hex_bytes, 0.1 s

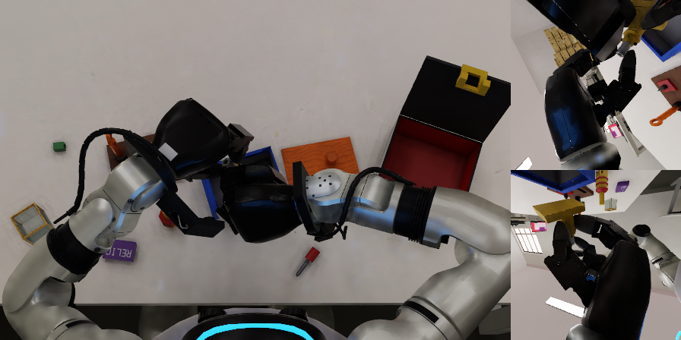R -25 769 262, -36 51 78, -78 30 -55, 11, tips 6 76 128, 5 95 125, -40 44 61. L -48 740 282, 27 96 12, -80 29 -53, 16, tips -2 -75 129, -1 -95 131, -41 -42 56. Camera 874, -1 94 34, 100 1 0

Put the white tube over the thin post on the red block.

800800800800800800FFF8008008008008008008008008007FE8027FB800800800FFF800800800800800800800800800
